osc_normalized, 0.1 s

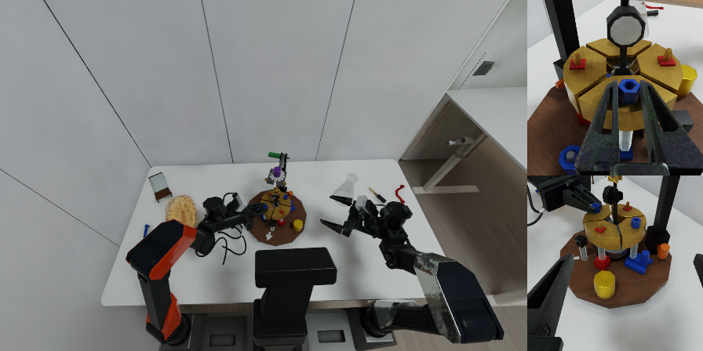R 279 -184 189, 51 85 -10, 86 -51 2, 91. L 332 23 127, 38 -92 -13, -92 -38 0, 16. Camera -75 21 831, 62 0 -79, -3 -100 -2

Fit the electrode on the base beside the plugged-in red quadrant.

[0.000, 0.000, 0.000, 0.000, 0.000, 0.000, -0.99, 0.000, 0.000, 0.000, 0.000, -0.001, 0.008, 1.00]
